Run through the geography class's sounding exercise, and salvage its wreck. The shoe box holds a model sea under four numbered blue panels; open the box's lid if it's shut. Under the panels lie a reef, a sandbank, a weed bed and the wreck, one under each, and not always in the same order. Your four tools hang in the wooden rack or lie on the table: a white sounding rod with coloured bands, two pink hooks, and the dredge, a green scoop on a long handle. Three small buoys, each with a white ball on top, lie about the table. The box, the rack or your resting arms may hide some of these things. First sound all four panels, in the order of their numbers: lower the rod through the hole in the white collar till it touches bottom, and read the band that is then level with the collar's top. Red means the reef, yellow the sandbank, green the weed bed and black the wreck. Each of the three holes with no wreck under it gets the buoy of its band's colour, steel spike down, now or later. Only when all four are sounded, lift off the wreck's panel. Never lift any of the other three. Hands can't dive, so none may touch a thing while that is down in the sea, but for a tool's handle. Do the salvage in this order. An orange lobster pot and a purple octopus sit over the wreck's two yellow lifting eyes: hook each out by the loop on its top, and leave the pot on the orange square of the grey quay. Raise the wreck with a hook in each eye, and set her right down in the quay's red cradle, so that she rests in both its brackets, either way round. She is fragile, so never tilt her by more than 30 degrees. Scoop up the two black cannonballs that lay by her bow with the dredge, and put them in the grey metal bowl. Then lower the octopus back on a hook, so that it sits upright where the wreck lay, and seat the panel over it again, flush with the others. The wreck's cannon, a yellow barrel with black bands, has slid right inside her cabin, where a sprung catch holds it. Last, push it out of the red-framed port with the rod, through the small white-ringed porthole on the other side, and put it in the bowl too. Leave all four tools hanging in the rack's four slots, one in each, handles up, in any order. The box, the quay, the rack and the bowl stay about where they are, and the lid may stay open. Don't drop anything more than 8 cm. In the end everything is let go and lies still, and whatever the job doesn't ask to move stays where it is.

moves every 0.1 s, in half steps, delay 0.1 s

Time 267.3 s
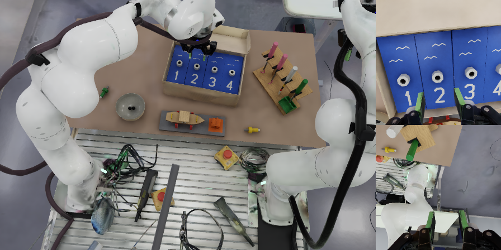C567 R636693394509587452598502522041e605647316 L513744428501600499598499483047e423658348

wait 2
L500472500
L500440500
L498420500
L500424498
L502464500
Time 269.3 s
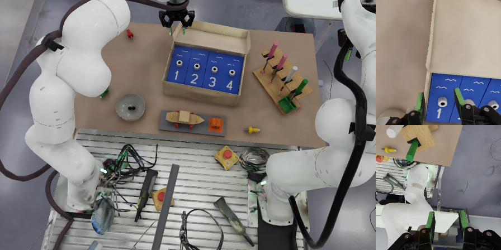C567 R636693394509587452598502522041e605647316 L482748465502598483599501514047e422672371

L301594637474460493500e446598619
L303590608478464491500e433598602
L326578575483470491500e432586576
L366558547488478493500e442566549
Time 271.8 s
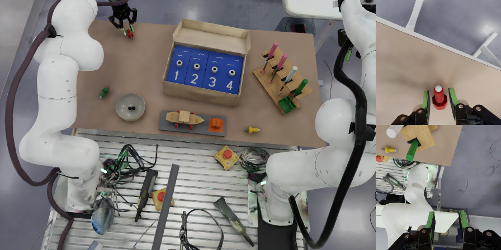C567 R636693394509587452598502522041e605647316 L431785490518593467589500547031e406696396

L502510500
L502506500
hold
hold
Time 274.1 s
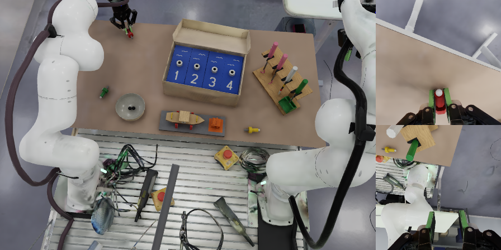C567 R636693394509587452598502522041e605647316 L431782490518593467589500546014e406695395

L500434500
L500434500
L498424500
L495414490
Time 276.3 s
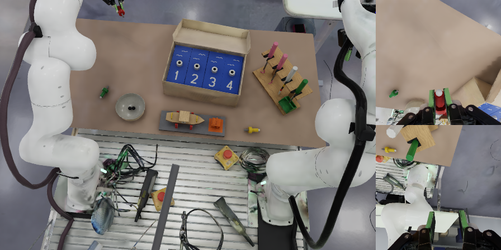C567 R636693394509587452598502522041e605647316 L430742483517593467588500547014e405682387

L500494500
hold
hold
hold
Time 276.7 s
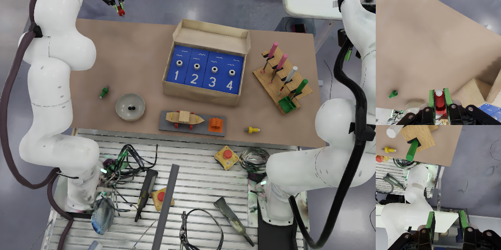C567 R636693394509587452598502522041e605647316 L430742483517593467589500547014e405682387

hold
L502502500500500502490e502502502
L504506496498498508490e508498498
L507512488499496516490e516492491
L513518481499494526490e523482483
L515522475504494534490e529474474
L517522471506494540490e532470468
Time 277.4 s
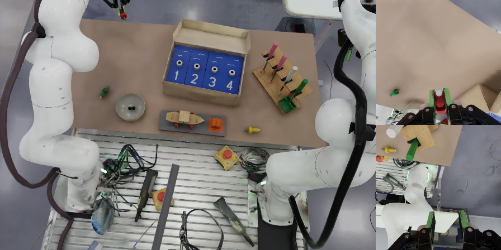C567 R636693394509587452598502522041e605647316 L433746479499595468584518551014e410679384

L518522469510494544490e534466462
L518518469514494547490e536466458
L520514467521498549490e536462452
L522508467529500549490e531460444
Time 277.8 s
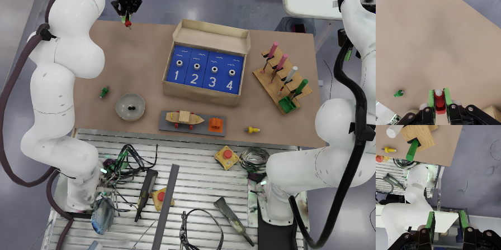C567 R636693394509587452598502522041e605647316 L437749473472593476575537555014e416674377

L526500469537504548490e527458439
L532496470540510544490e523460435
L543492472546514540490e521464435
L551488473550518533490e515464433
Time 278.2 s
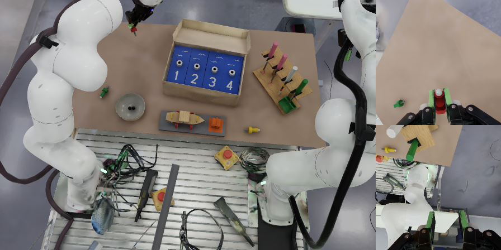C567 R636693394509587452598502522041e605647316 L445748467443582504565542563014e422666365

L559482471552524527490e507466434
L570482466553530521490e499468434
L580484460551534513490e493470436
L584488454548538505490e487472439
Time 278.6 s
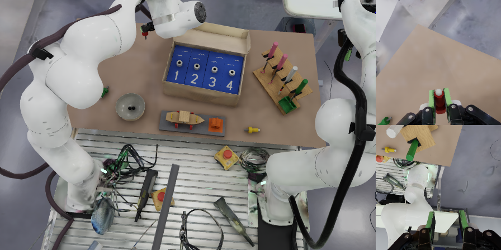C567 R636693394509587452598502522041e605647316 L461744460437563545573529562014e423660352

L585488449544540500490e483476445
L585494441538540496490e479478449
L583500436532540492490e480482457
L575502436528538491490e478486463
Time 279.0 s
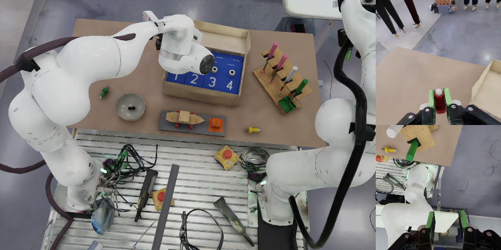C567 R636693394509587452598502522041e605647316 L480743448456547577589512544014e420655341

L563506437522534491490e476488467
L551506441516530491490e479490475
L541508450512526491490e483492481
L526506465508518494490e485494487
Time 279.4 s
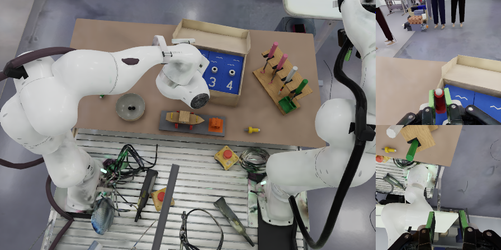C567 R636693394509587452598502522041e605647316 L493744435480539590598501522014e416653336

L515504479504510496490e492498492
L506500494e498500498
hold
hold
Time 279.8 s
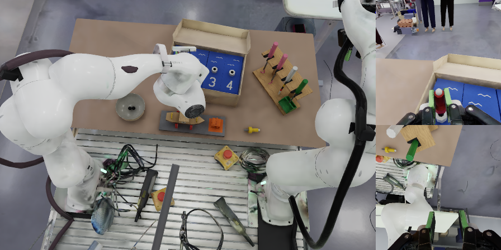C567 R636693394509587452598502522041e605647316 L494745433483538591598500519014e415653335

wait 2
L500504502
L500510500
L500514500502500500490
L500516502
L500514502
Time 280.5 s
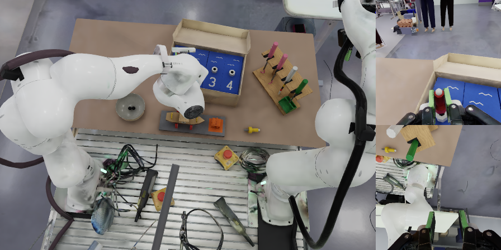C567 R636693394509587452598502522041e605647316 L494747433483537591598499519014e416653335

L500514500
L500510500
L502512500
L502512502
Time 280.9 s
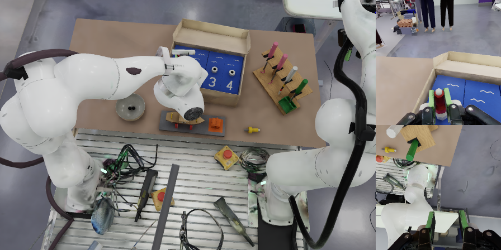C567 R636693394509587452598502522041e605647316 L494749433483537591598499519014e417654336

L502512502
L502512502
L502512502
L500510502
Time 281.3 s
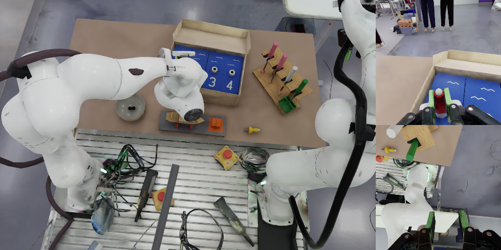C567 R636693394509587452598502522041e605647316 L494752433483537591598499519014e419654336

L500508502
L502506502
L502506500
L502504500
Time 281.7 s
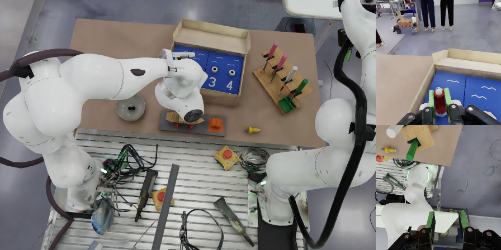C567 R636693394509587452598502522041e605647316 L494753433483537591598499519014e420654337

hold
hold
L500500500500500500520
L500500500500500500520
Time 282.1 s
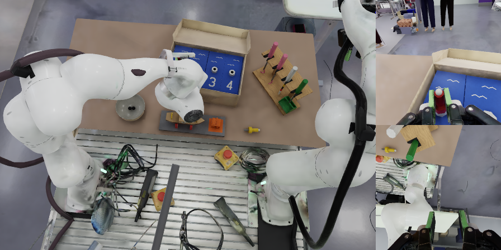C567 R636693394509587452598502522041e605647316 L494753433483537591598499519014e420654337

L500500500500500500520
L500500500500500500510
hold
hold
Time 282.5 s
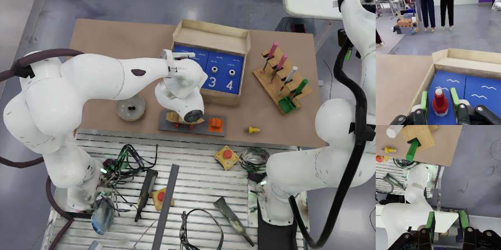C567 R636693394509587452598502522041e605647316 L494753433483537591598499519034e420654337

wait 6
L505492478
L510482453
L506482460
L500474468
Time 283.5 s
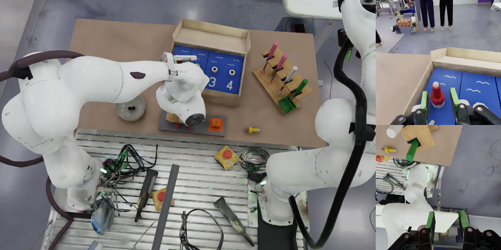C567 R636693394509587452598502522041e605647316 L496750426484537592598499518034e418654335

L499470474
L504448466
L500440468
L495468486
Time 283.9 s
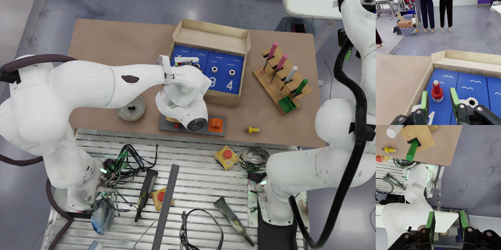C567 R636693394509587452598502522041e605647316 L497742421483537591598499518034e414652332

L496492496
L498506498
hold
hold
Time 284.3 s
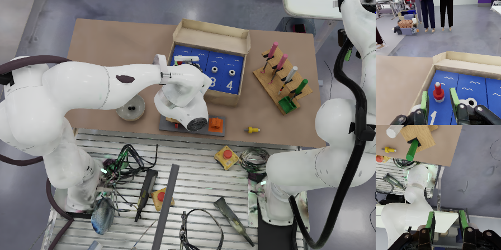C567 R636693394509587452598502522041e605647316 L497741421483537591598499519034e412652331

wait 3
L492502502500498500500e500500500
L478508507496492498500e498500500
L455518512492486496500e492498500
L435526515486478495500e484498499
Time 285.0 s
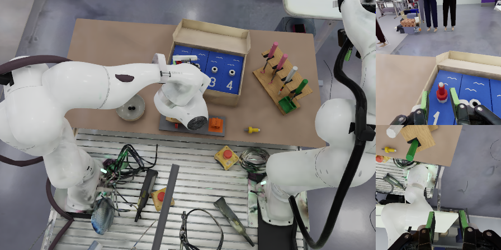C567 R636693394509587452598502522041e605647316 L492742422478539589597499524034e411652330

L415534514482474493500e480496497
L401538515480468491500e476496497
L388544510477462487500e472496493
L382548498473456483500e472496491
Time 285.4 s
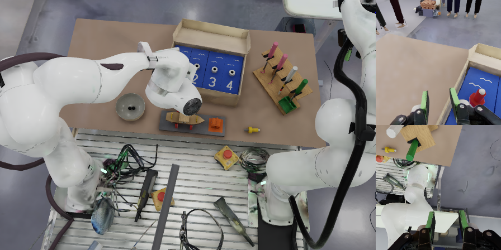C567 R636693394509587452598502522041e605647316 L471750425461553575588497547034e407651330

L377550490473452481500e469496488
L377550480473450479500e469496482
L382550468473446475500e469498478
L390548460472442469500e470498472
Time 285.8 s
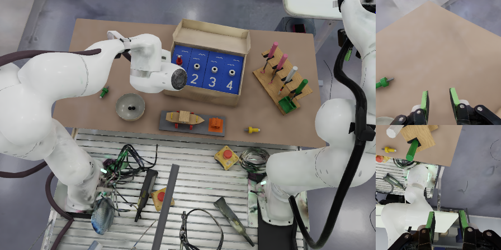C567 R636693394509587452598502522041e605647316 L443762420447575540558498581034e400650326

L401544451476440467500e472498467
L413542448478440465500e476500463
L427538446480438463500e482502461
L439530449484436461500e486502459
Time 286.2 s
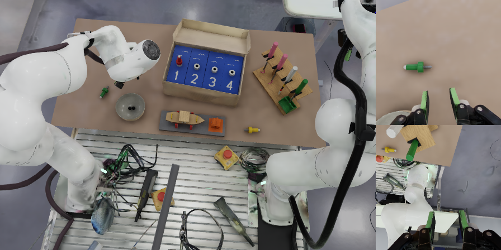C567 R636693394509587452598502522041e605647316 L426769410456589508520502598034e396650320

L452524454488436461500e492504456
L466520460492436462500e498504456
L472516471494434462500e506506458
L477510481498436462500e510506457
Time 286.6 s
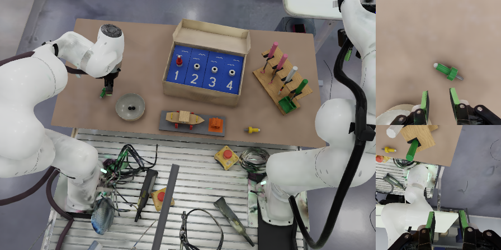C567 R636693394509587452598502522041e605647316 L418774402485598486472510596034e395651312

L479504489502438464500e514508455
L480500495504442466500e518508455
L480496503506444468500e520508461
L479496511509446472500e524508469
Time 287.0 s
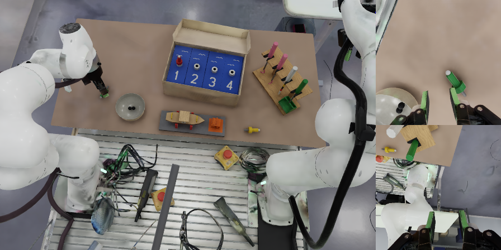C567 R636693394509587452598502522041e605647316 L413774401517598488437520575034e398653304

L477494513509450476500e524508471
L477494513509456480500e525508477
L477492513507462482500e523506481
L479492513507468486500e521506485
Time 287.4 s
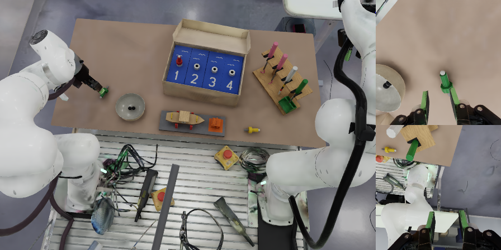C567 R636693394509587452598502522041e605647316 L409772403534594502419528551034e402654299

L481494511507474488500e517506489
L484496509506482492500e514504491
L490500505504490496500e508502496
L494500504e504500500
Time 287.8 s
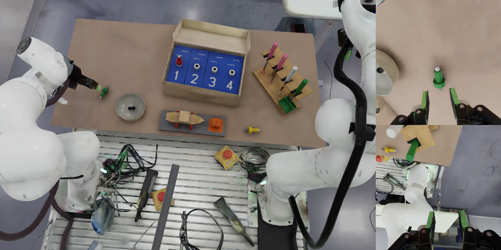C567 R636693394509587452598502522041e605647316 L406771405539591510415532541034e405655297

L498500502
hold
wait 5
L506518498
L514536497
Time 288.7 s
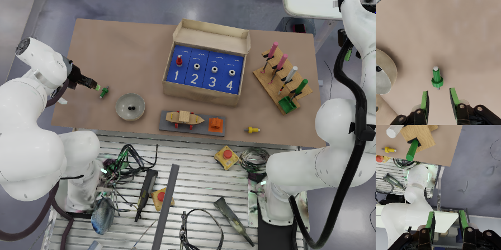C567 R636693394509587452598502522041e605647316 L406772405539591511414532540034e405655298

L518546499500498500493
L514538503500498500493
L508522502
L508518500
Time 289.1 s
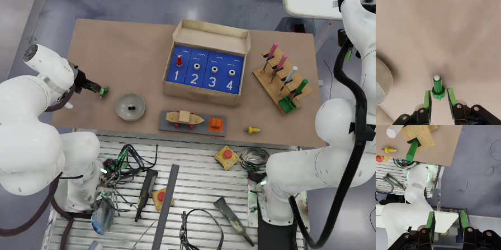C567 R636693394509587452598502522041e605647316 L408779405539591511414532540027e404653302

L508518500
L508520500
L504512502
L506508502
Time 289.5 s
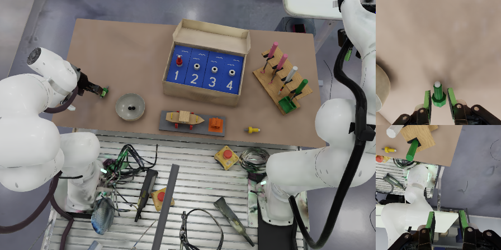C567 R636693394509587452598502522041e605647316 L409782404539591511414532540027e403653305

L506510502
L508516500e507496520
L506516500e507496520
L502508502
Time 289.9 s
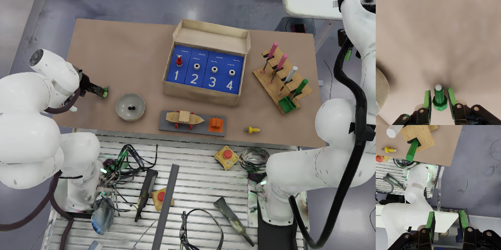C567 R636693394509587452598502522041e605647316 L411785404539591511414532540027e403652306

L500504502
hold
hold
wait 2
L502502502500500500490
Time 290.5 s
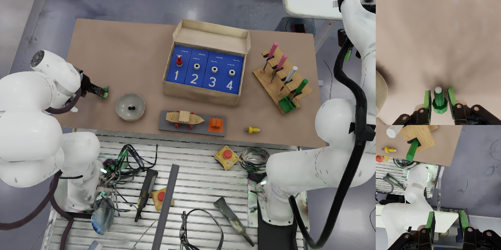C567 R636693394509587452598502522041e605647316 L411785404539591511414532540025e403652308

L502502500500500500490
L500502500500500500477
L500502500500500500484
L500502500500500500486
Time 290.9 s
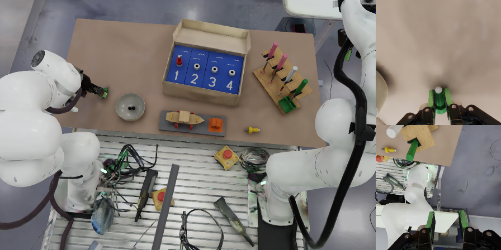C567 R636693394509587452598502522041e605647316 L411786404539591511414532540015e403652307

L500502500500500500486
L500500500500500500486
L500500500
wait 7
L492472502
L482446505
L480418505
L482416501
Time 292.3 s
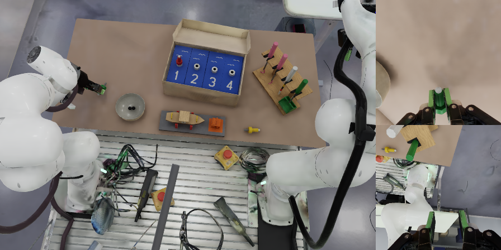C567 R636693394509587452598502522041e605647316 L408776406539591512414532540015e405654301

L492406498
L496396496
L500392494
L498396496
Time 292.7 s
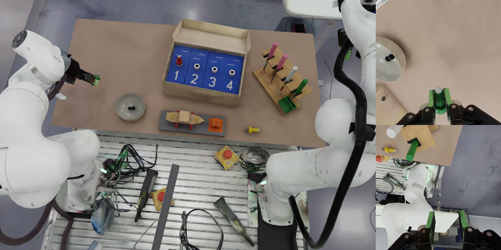C567 R636693394509587452598502522041e605647316 L408756406539591512414532540015e410659289

L496396498
L496394496
L498394494
L498396494
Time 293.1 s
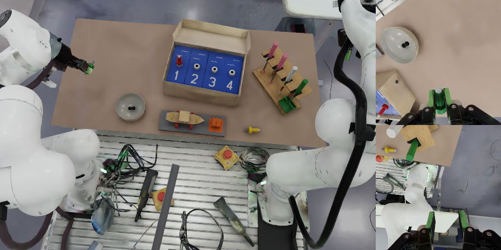C567 R636693394509587452598502522041e605647316 L407735406539591512414532540015e412662284

L498438496
L498480494
L498508496
hold
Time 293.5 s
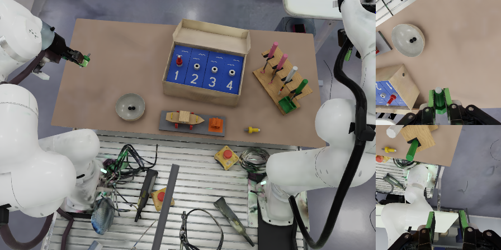C567 R636693394509587452598502522041e605647316 L407728406539591511414532540015e412662283

L500496500
hold
hold
L500500498498502502490e500498502
L502504500496506506490e490494509
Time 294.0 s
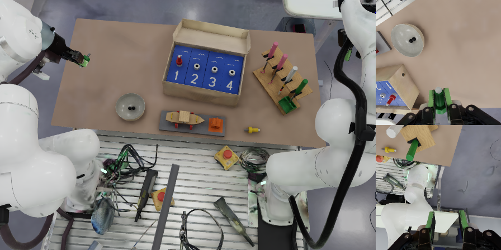C567 R636693394509587452598502522041e605647316 L407727406539591511414532540015e411662284

L504508504495516512490e477486519
L507512510493524516490e462478530
L507516514489530521490e452472543
L507518520489538527490e449470555
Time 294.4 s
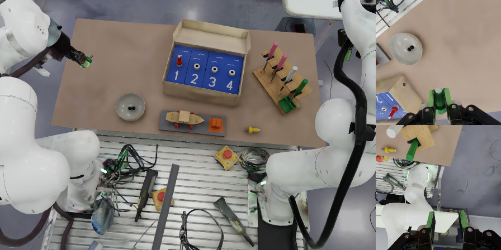C567 R636693394509587452598502522041e605647316 L408730407529596501418525552015e406658289

L511520527490544531490e449470567
L518520537492550534490e454470579
L523520549492554538490e461474590
L531518560494558542490e471476602
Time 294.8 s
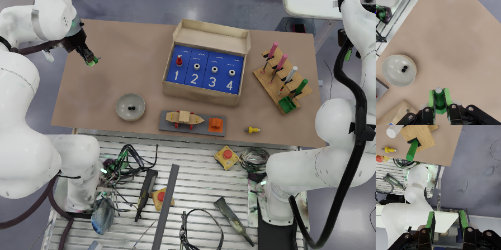C567 R636693394509587452598502522041e605647316 L412734413502599488438511578014e399653304

L546516572498564544490e488482609
L564516579500566546490e506490610
L585514588505568548490e526498611
L609512590509570550490e546504608
